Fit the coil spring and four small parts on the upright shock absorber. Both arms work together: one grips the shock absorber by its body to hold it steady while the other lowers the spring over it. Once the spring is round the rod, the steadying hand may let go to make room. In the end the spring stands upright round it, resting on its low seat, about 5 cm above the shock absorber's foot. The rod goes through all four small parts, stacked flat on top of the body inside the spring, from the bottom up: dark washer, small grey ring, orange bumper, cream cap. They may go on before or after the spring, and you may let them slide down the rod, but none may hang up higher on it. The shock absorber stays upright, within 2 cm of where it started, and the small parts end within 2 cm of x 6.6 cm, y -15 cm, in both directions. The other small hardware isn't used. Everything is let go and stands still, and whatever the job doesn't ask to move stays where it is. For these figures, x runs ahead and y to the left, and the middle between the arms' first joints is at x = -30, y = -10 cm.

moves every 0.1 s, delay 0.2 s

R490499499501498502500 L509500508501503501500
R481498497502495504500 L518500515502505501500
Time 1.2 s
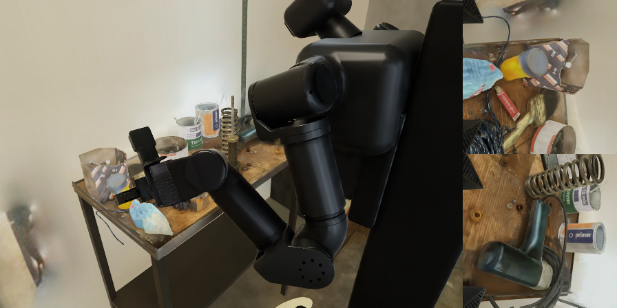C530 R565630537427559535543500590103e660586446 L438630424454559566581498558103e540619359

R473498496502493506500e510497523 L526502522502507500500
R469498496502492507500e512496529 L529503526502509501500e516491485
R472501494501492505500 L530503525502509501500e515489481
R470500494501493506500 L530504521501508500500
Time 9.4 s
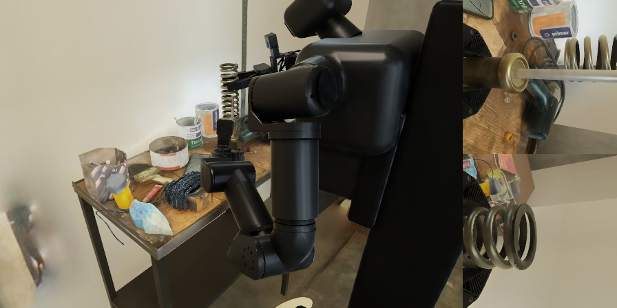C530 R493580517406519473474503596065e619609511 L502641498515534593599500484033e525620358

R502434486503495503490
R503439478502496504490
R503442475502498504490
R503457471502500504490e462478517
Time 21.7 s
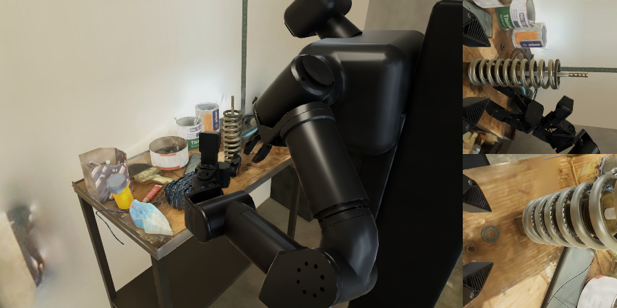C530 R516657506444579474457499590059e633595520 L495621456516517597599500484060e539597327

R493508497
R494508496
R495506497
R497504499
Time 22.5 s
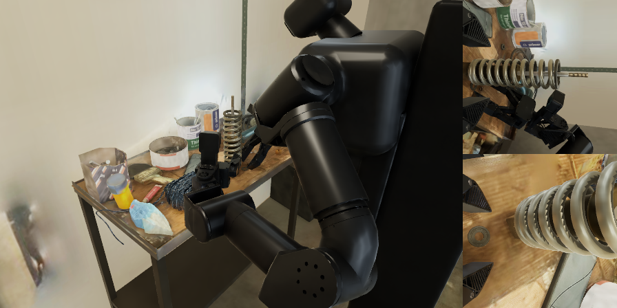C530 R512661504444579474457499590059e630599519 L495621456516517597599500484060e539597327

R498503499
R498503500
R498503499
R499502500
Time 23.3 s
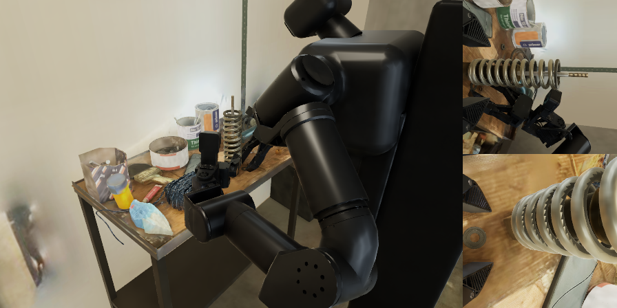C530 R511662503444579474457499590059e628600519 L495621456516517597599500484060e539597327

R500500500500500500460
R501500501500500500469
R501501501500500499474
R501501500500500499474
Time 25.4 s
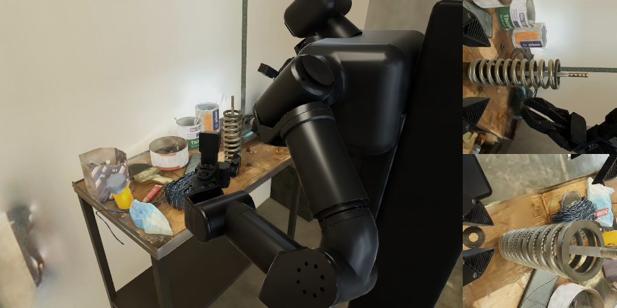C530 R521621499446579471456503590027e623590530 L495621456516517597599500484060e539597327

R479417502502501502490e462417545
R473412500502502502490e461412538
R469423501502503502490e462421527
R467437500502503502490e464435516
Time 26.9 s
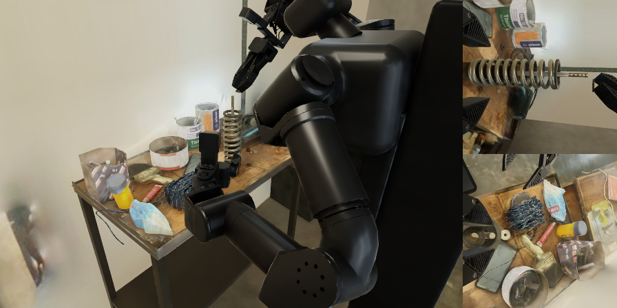C530 R505583496444579474457500590027e599552547 L495621456516517597599500484060e539597327

hold
R495500497
R490501495
R489503494
R491503495e496491500
R493503496e500489500
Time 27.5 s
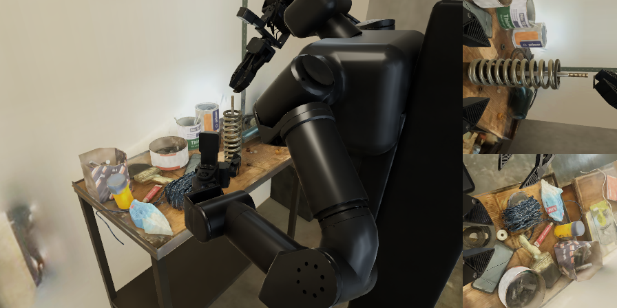C530 R502583494444579474457500590027e597551547 L495621456516517597599500484060e539597327

R497504499
R498505499
R499503499
R500503499
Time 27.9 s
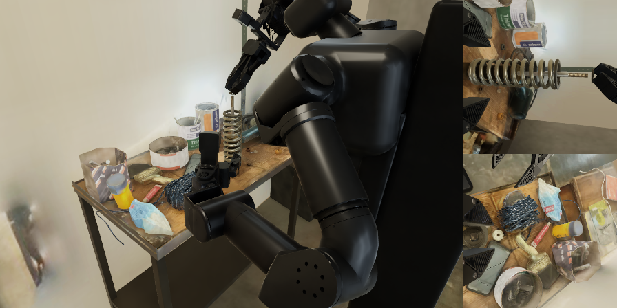C530 R499584494444579474457499590027e596549547 L495621456516517597599500484060e539597327

R501503499e506492500
R501503499e507491500
R501502502
R501502501
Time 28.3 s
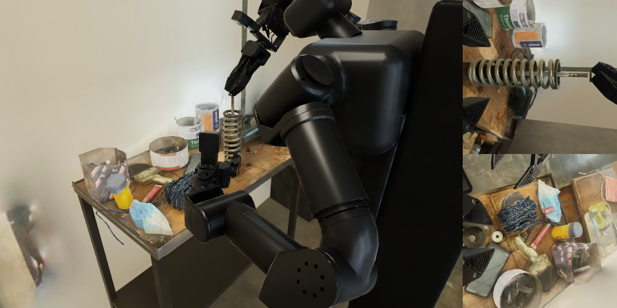C530 R499585493444579473457500590027e596548547 L495621456516517597599500484060e539597327

R501502500
R501503500
R501503500e505494500
R501504500e506494500
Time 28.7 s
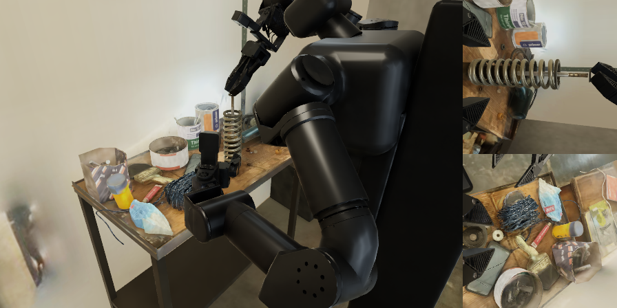C530 R499585493444579474457499590027e597547547 L495621456516517597599500484060e539597327

R501504502
R501504501
R501502500
hold
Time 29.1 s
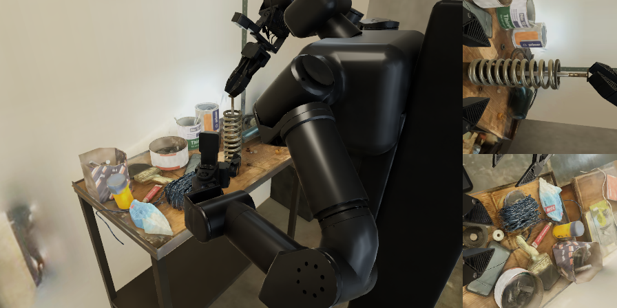C530 R499586493444579474457499590027e599546547 L495621456516517597599500484060e539597327

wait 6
R500502500
R500503500
R500504500
R500504500
R500503500500500500518
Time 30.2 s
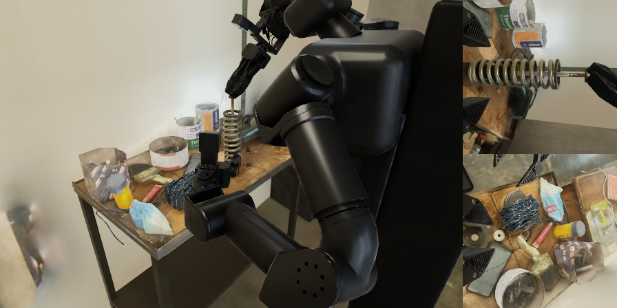C530 R499587493444579474457500590027e599546547 L495621456516517597599500484060e539597327

R500501500500500500518
R500500500500500500516
R500500500500500500507
hold
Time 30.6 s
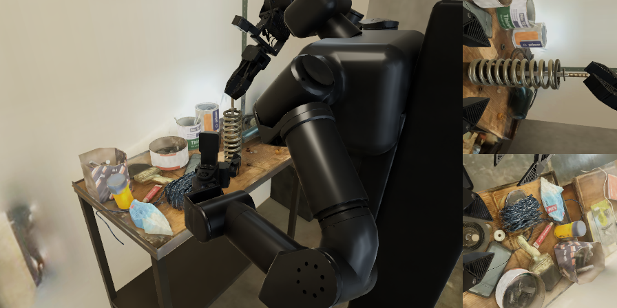C530 R499588493444579474457500590041e599547547 L495621456516517597599500484060e539597327

hold
hold
hold
R510499506501499497500
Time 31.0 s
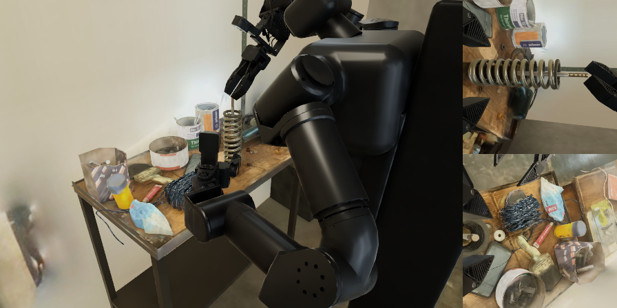C530 R499588493444579474457500590043e599546547 L495621456516517597599500484060e539597327

R520497513503499494500
R518502523505500492500e506485499
R513510530505500491500e502487499
R508509521503501494500
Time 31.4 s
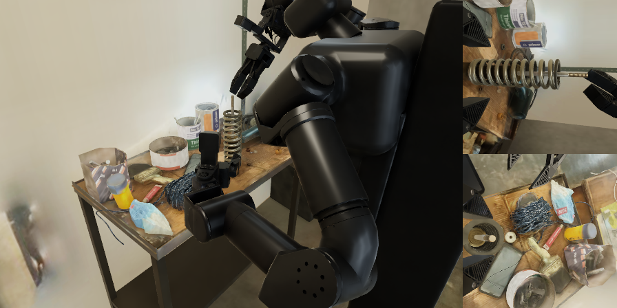C530 R505589497451584476456500590043e600544547 L495621456516517597599500484060e539597327

R500512519503502496500
R496520523503501494500
R495526524502501493500
R497518515501501495500e496494499
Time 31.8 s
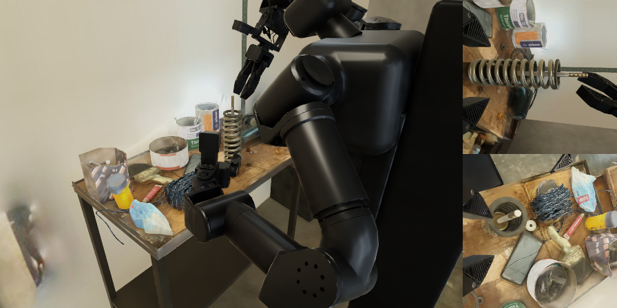C530 R507595508458589481457499590043e600542547 L495621456516517597599500484060e539597327

R494518512501501496500e495491499
R489521521504501496500
R488526521502501494500
R493519513501501495500
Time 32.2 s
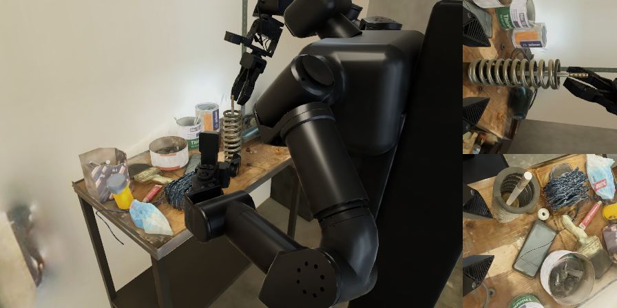C530 R503603516464592485458499591043e596542547 L495621456516517597599500484060e539597327

R492520512501501496495e490495498
R487524517502501496495e487494498
R486527521502501495500
R490518513501501497500
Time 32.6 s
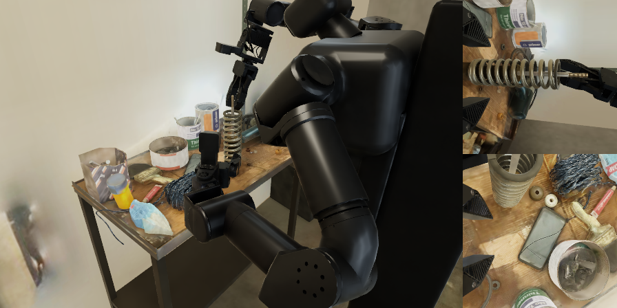C530 R499613522470594487459500591040e590543546 L495621456516517597599500484060e539597327

R490519512501501497500
R486524516502501496500
R485529516502501495500e476499494
R490521511501501496500e482497495
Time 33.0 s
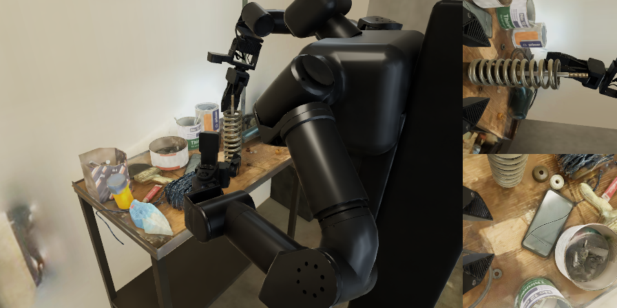C530 R494621529474596490461499592039e584543545 L495621456516517597599500484060e539597327

R490520514502501496495
R485523517502501496495
R485529516501501495500
R490521512501501497500
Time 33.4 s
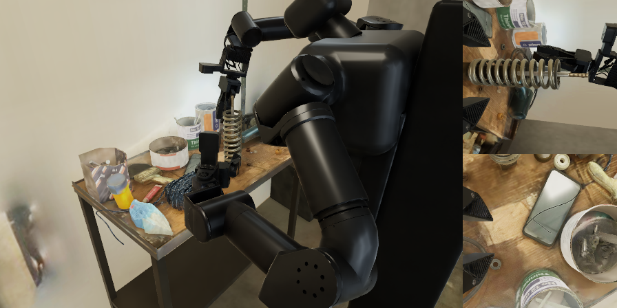C530 R489630535479597492461499592036e576544543 L495621456516517597599500484060e539597327

R491522512502501496500
R488525514502501495500
R489526513501501495500
R493518510501501497500
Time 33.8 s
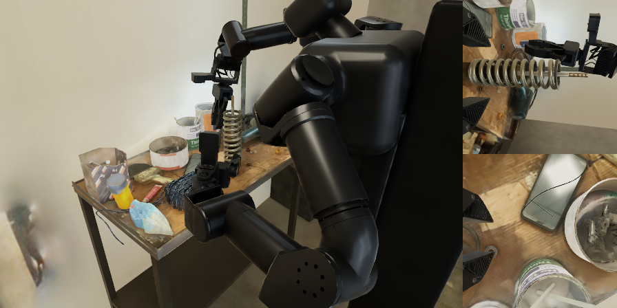C530 R484640541485599494462500593035e567547540 L495621456516517597599500484060e539597327

R495515508502502497500
R495515506501501497500
R496514505501500497500
R497512506501501497500
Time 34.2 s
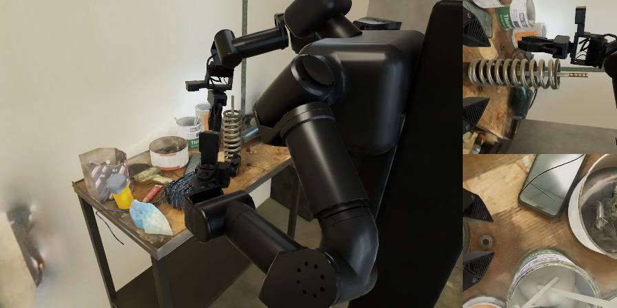C530 R481646544489599496464500593035e560549536 L495621456516517597599500484060e539597327

R497509504
R498506502
R500505502501500498500
R499505502
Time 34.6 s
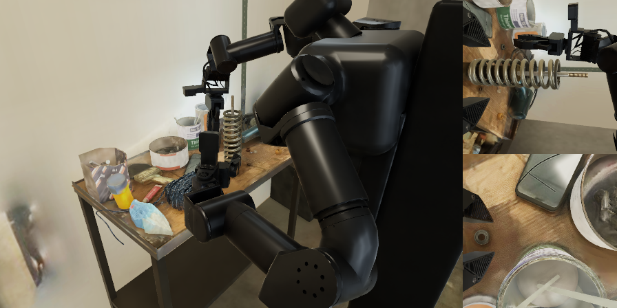C530 R480650547491600497465500594035e556552533 L495621456516517597599500484060e539597327

R499506501
R500506502501501498500
R500506502
R499504500
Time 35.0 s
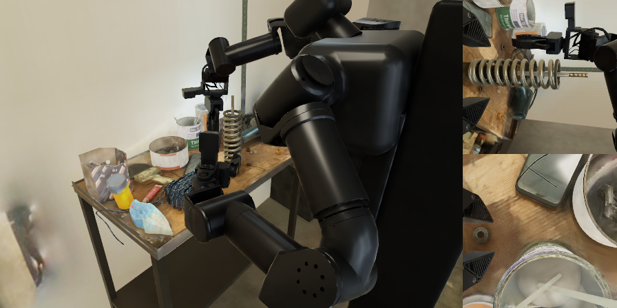C530 R480652548494600498465500594035e554553532 L495621456516517597599500484060e539597327

R500502501
hold
hold
hold
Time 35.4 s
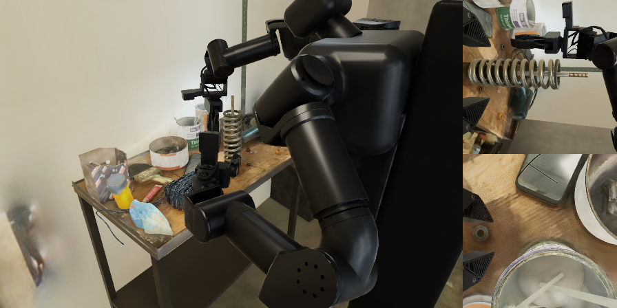C530 R480653548494600498465500594035e552554530 L495621456516517597599500484060e539597327

R501509499501503497500
R503516499501505496500
R503513497501503497500
R504510500501503497500
R503510500501504497500
R503511499501504497500
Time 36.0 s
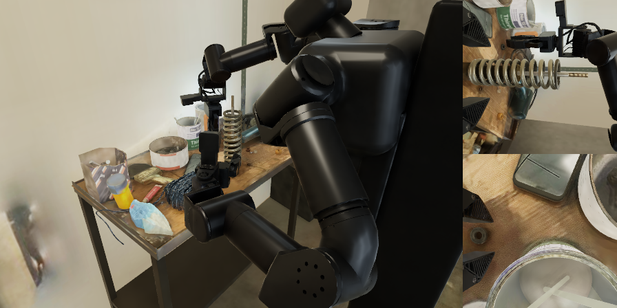C530 R481658548499600500470500595035e549557527 L495621456516517597599500484060e539597327

R503509500500503498500
R502505500
R502504501500501499500
R501504500501502499500
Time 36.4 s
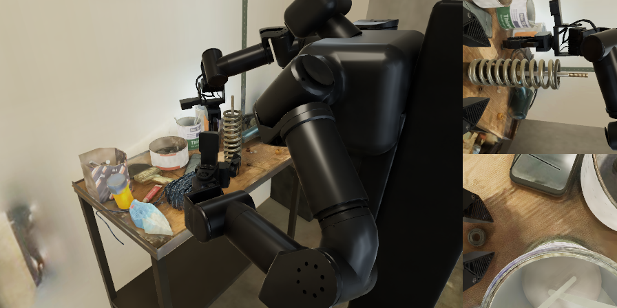C530 R482661548502600500474500597035e546559524 L495621456516517597599500484060e539597327

R501506500
R501504499
R500503499500501499500
R500503500e497508495
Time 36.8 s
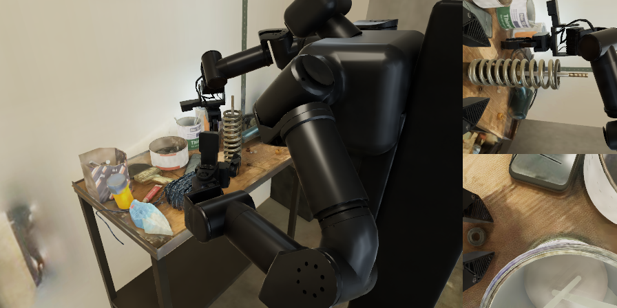C530 R483663548503600501476500597035e545561522 L495621456516517597599500484060e539597327

R501503500500501499500e499508497
R501503496
hold
hold
